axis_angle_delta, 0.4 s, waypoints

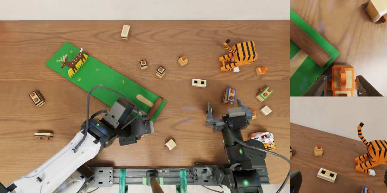R 240 -239 193, 99 6 -10, 8 -96 26, 92. L 168 53 83, 10 -51 -86, -99 -15 -2, 34. Camera 65 33 784, 33 -1 -95, -1 -100 0

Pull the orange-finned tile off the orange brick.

right position: 0.0 0.0 0.0
left position: -0.2 -0.4 -1.4; rotation: 0.44 0.66 0.61 1.4; gripper: 3.4
